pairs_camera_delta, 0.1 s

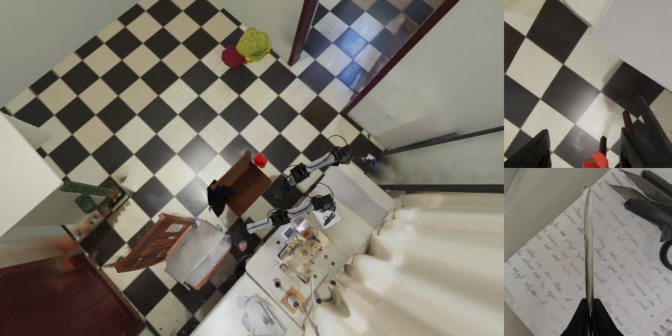R 506 275 1703, 46 26 85, -16 96 -21, 5. L 552 -58 1622, 24 8 97, -13 99 -5, 46. Camera 1779, 0 -23 -97

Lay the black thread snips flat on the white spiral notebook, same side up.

R: position x=+3 y=+5 z=+6 rotation rx=-1.1 ry=+0.1 rz=+1.6 grip=-4 | L: position x=+0 y=-6 z=-30 rotation rx=+1.8 ry=+4.6 rz=-2.2 grip=+1
